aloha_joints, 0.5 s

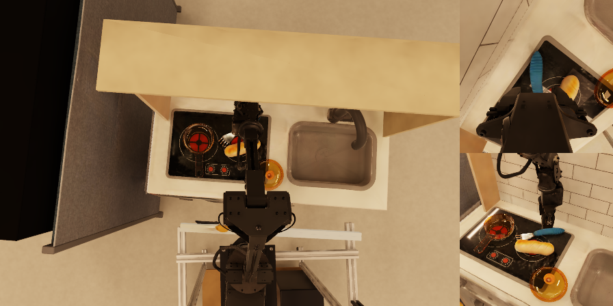R joints 4 29 13 2 45 56, 349 24 64, 1 1 -100, -81 -58 -2, 45. Camera 196 49 914, 8 1 -100, 7 -100 -1
[0.070, 0.505, 0.232, 0.032, 0.791, 0.978, 0.80]

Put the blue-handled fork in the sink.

[0.067, 0.568, 0.197, 0.032, 0.790, 0.907, 0.83]
